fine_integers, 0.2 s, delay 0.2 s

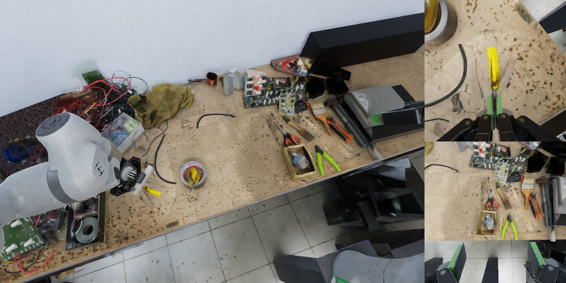R 351 -380 392, 49 1 -87, 3 -100 0, 87. L 465 261 97, -14 -15 -98, -76 65 1, 6. Camera 214 77 775, 43 -13 -89, -30 -96 0
35051,-38032,39218,-30302,-397,-8004,8672,46478,26076,9702,12440,-26757,1191,570

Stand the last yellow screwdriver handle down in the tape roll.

35054,-38031,39191,-30303,-413,-8003,8716,44947,21800,15679,21498,-23448,-689,0
